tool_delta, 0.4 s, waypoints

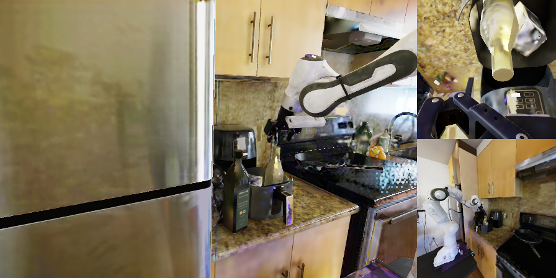R 292 195 854, -8 90 44, -98 1 -21, 88. Camera 507, 0 22 98, 100 -1 0

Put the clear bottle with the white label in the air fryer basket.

R490513426479499463499
